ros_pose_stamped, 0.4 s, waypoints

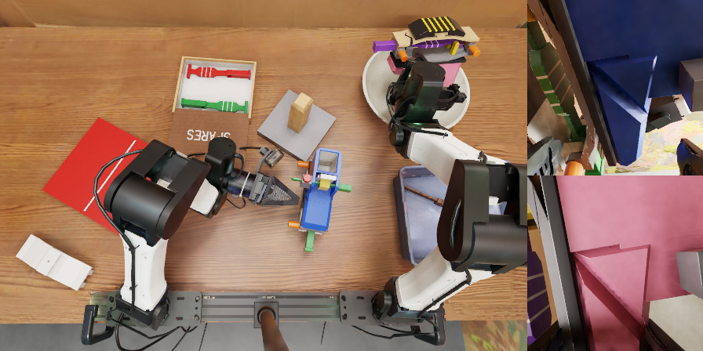R 524 -330 159, 87 -33 -36, -34 11 -93, 45. L 228 -47 91, -31 -95 -4, -18 2 98, 66. Camera 55 23 816, 30 -1 -95, 0 -100 1
right_pose: {position: {x: 0.5239, y: -0.3297, z: 0.1592}, orientation: {x: -0.474, y: 0.674, z: -0.470, w: 0.317}}
right_gripper: {position: 0.0451}
left_pose: {position: {x: 0.2275, y: -0.0467, z: 0.0910}, orientation: {x: 0.698, y: -0.177, z: -0.050, w: 0.693}}
left_gripper: {position: 0.0662}

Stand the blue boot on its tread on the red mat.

right_pose: {position: {x: 0.5212, y: -0.3305, z: 0.1514}, orientation: {x: -0.480, y: 0.675, z: -0.466, w: 0.310}}
right_gripper: {position: 0.0000}
left_pose: {position: {x: 0.2278, y: -0.0460, z: 0.0906}, orientation: {x: 0.698, y: -0.173, z: -0.049, w: 0.693}}
left_gripper: {position: 0.0663}
